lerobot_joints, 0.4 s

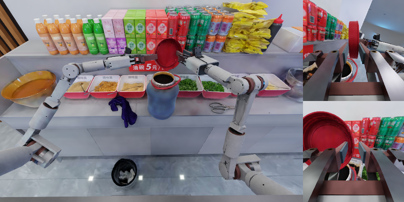R joints 135 -95 -94 -113 12 76 -5, 690 -144 1215, 94 32 -14, 32 -95 0, 27. L joints -127 -79 125 -108 -69 44 3, 657 -11 1214, 31 -95 0, -88 -29 37, 25. Torso joints 528. Base. Head 0 46. Camera 115 -1 1484, 70 0 -71, -1 -100 0
{"right_j1.pos": 135.3, "right_j2.pos": -94.7, "right_j3.pos": -94.4, "right_j4.pos": -112.6, "right_j5.pos": 12.4, "right_j6.pos": 76.4, "right_j7.pos": -5.1, "right_grip.pos": 35, "left_j1.pos": -126.8, "left_j2.pos": -79.3, "left_j3.pos": 125.2, "left_j4.pos": -108.2, "left_j5.pos": -69.3, "left_j6.pos": 43.7, "left_j7.pos": 3.2, "left_grip.pos": 32, "t1.pos": 527.5, "forward.pos": 0.0, "left.pos": 0.0, "turn_left.pos": 0.0, "pan.pos": 0.0, "tilt.pos": 45.7}

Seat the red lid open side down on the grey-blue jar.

{"right_j1.pos": 135.3, "right_j2.pos": -94.7, "right_j3.pos": -94.1, "right_j4.pos": -114.0, "right_j5.pos": 12.4, "right_j6.pos": 78.0, "right_j7.pos": -5.1, "right_grip.pos": 36, "left_j1.pos": -126.8, "left_j2.pos": -79.3, "left_j3.pos": 125.2, "left_j4.pos": -108.2, "left_j5.pos": -69.3, "left_j6.pos": 43.7, "left_j7.pos": 3.2, "left_grip.pos": 18, "t1.pos": 527.5, "forward.pos": 0.0, "left.pos": 0.0, "turn_left.pos": 0.0, "pan.pos": 0.0, "tilt.pos": 45.6}
